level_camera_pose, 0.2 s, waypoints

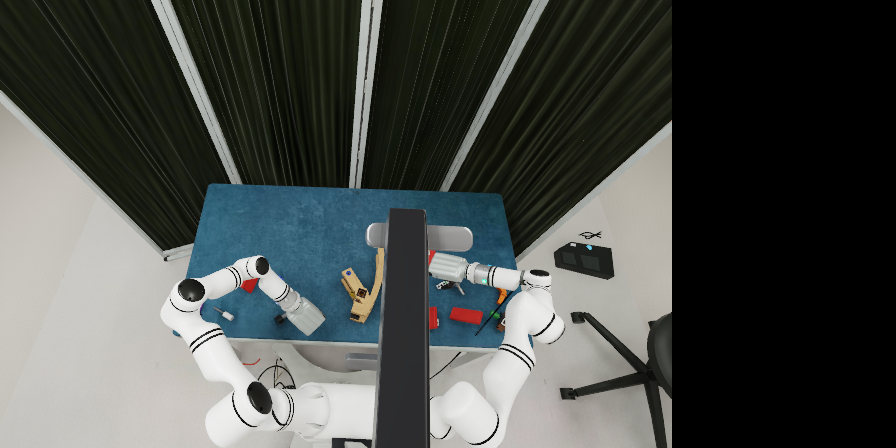R 331 1138 393, -11 96 -25, -90 1 44, 44, tips -10 70 133, -8 135 140, -15 90 84, -33 89 79, -52 94 76. L -111 1180 287, -28 92 26, 73 38 -57, 44, tips -7 60 136, -5 125 144, 5 84 86, 23 85 82, 42 91 79. Camera 1268, 1 88 48, 100 -1 0
R583784348489596475410501544044t500500500i500500500m500500500r500500500l500500500 L472795322472592526573538443044t500500500i500500500m500500500r500500500l500500500

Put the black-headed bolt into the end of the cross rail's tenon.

R583784348489596475410501544050t500501500i500499500 L468799318471590532564543436042
